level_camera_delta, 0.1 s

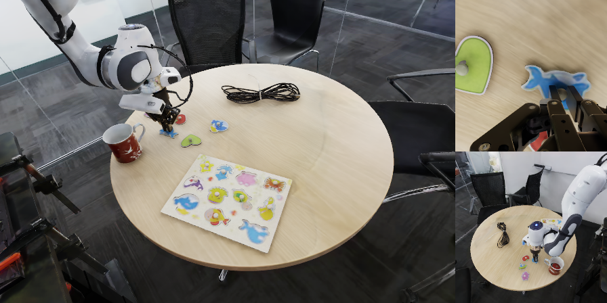R -267 571 671, 0 100 -1, -95 0 33, 16. Camera 589, -7 73 68, 100 9 0

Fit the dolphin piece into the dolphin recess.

R501499500501500500484
